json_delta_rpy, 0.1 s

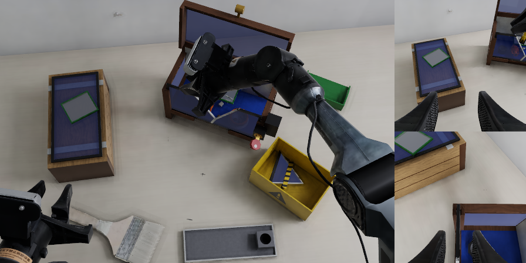R 499 -14 174, 35 65 -68, 87 -49 -1, 25. L 258 227 282, 86 -23 -46, -28 -96 -2, 38. Camera 4 33 950, 44 -6 -89, -13 -99 0

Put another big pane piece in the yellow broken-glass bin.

{"right": {"position": {"x": 0.6, "y": 3.3, "z": -5.3}}}
